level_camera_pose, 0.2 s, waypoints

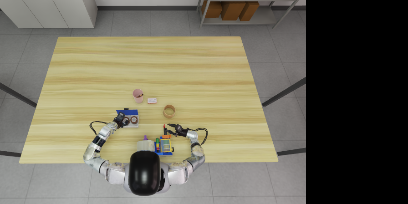R 103 1036 269, -91 20 37, -38 -1 -92, 35. L -192 1024 323, 29 76 58, -88 -2 47, 52. Camera 1101, 0 92 40, 100 0 0
R526759317409520537462499408035 L452756331529576558412498547052

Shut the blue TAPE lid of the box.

R526758317410520538461499408036 L453749331529577557410500545039
